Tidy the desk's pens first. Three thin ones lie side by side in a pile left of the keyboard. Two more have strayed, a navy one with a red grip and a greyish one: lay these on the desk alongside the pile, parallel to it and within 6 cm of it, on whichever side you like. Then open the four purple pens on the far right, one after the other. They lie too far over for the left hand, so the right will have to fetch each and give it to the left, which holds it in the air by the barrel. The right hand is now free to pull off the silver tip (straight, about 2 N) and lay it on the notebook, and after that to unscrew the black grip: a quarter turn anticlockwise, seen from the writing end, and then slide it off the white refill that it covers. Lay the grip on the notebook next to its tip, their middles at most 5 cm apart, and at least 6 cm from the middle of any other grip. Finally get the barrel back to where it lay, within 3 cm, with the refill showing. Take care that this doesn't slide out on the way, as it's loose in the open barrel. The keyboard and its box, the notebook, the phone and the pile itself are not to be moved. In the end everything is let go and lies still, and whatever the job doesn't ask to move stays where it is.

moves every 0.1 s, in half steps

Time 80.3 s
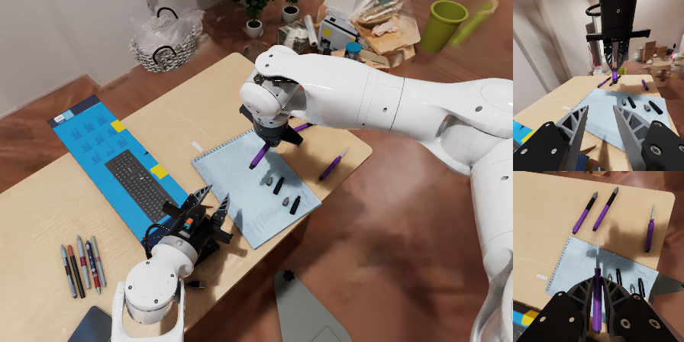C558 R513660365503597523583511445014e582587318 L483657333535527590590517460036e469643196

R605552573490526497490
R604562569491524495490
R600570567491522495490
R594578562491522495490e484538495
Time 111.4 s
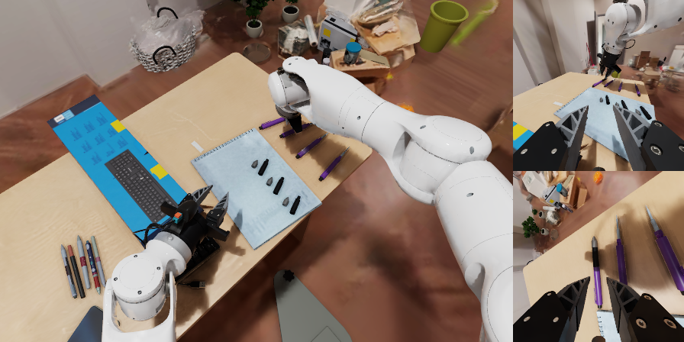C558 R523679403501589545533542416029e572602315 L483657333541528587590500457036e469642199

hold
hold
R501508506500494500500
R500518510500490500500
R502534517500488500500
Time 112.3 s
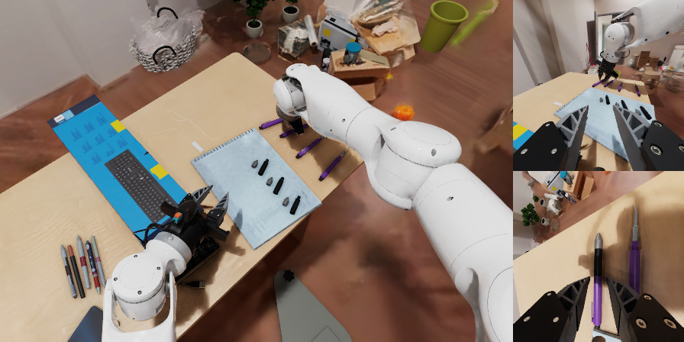C558 R522688409495589545541543420029e563604314 L483657333541528587590500457036e469642199

R502504504
R503504500
R501504498
R503504497
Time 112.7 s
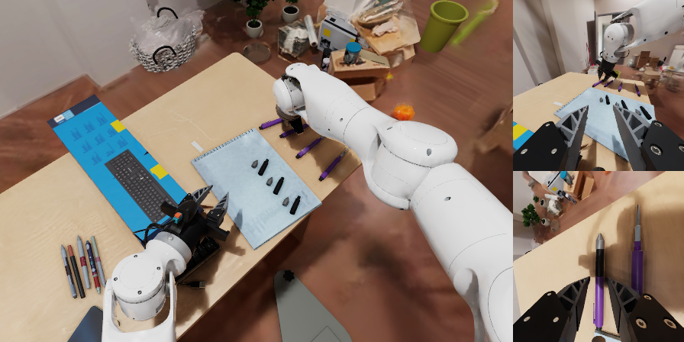C558 R522688409496589545541543420029e562604314 L483657333541528587590500457036e469642199

R503504497
R503504497
R503504497
R503504497
R503504497
R503504497498500499471
R503506497498500499471
R500502500500500500484
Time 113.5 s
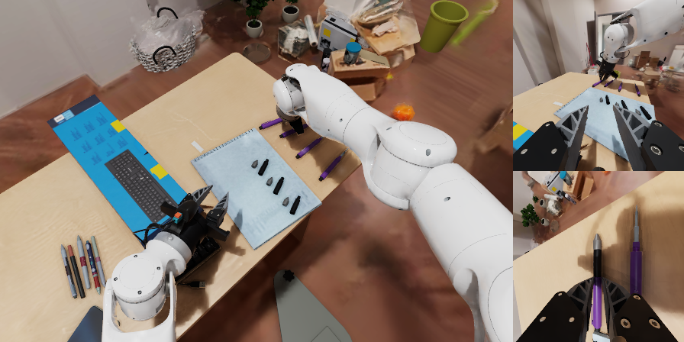C558 R523688409496589545541543420013e561604314 L483657333541528587590500457036e469642199

R500502500500500500487
R499492494500498500487
R500482487500498500487
R490454468500494500490
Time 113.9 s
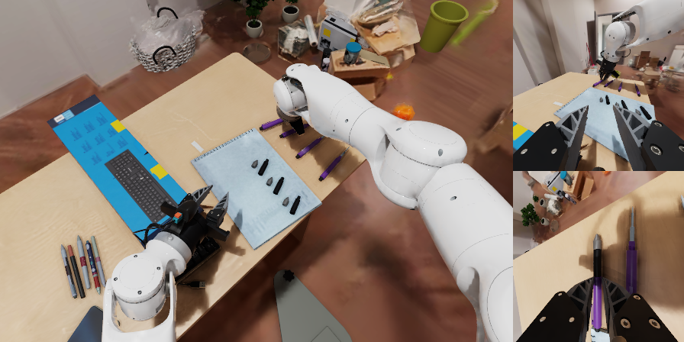C558 R523687408496589545542542420013e565604315 L483657333541528587590500457036e469642199

R478432448500486500490
R457418426503476500490
R449416411504470498490e573486493
R441420402503466497490e556490492
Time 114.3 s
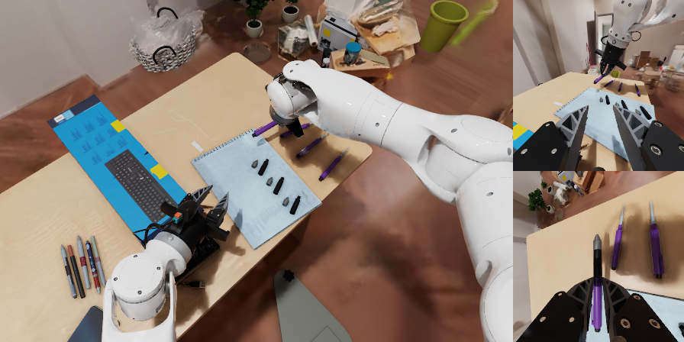C558 R517673393492589544554541427013e582601314 L483657333541528587590500457036e469642199

R438422402503466500490
R437432400506464499490
R438440395507464498490
R435454390507462498490
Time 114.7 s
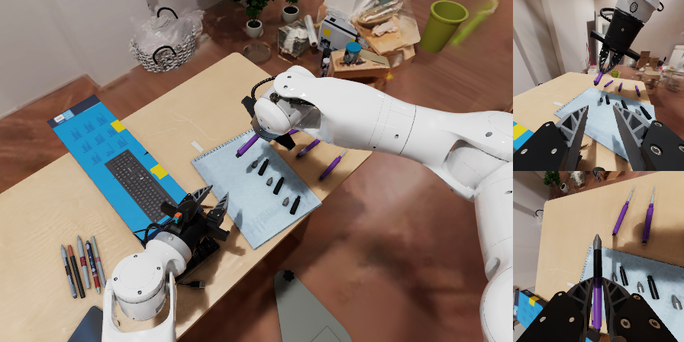C558 R502659369481588543573542446013e588598314 L483657333541528587590500457036e469642199

R432464387507462498490
R441478395507468498490e490514500
R443486402506474499490e482518500
R453496418503486500490
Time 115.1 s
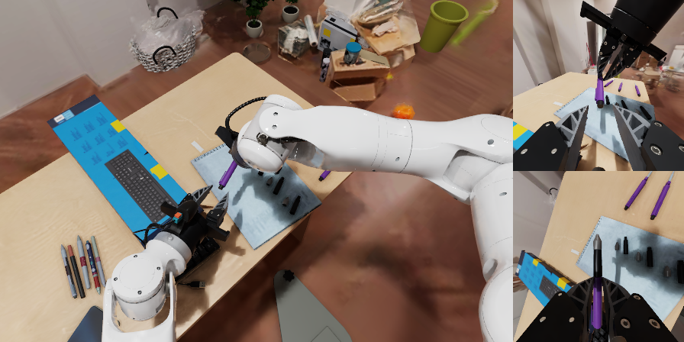C558 R491656348474587542583542464013e587599313 L483657333541528587590500457036e469642199

R463498431502494501490
R472500452
R481500466
R490498484
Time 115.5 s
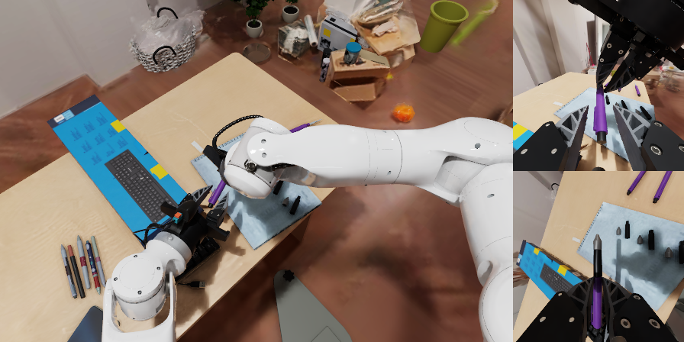C558 R487656339473587541584542465013e583601314 L483657333541528587590500457036e469642199

R494496495
R496496502
R497496503
R499496502
R499496502
R499496502
hold
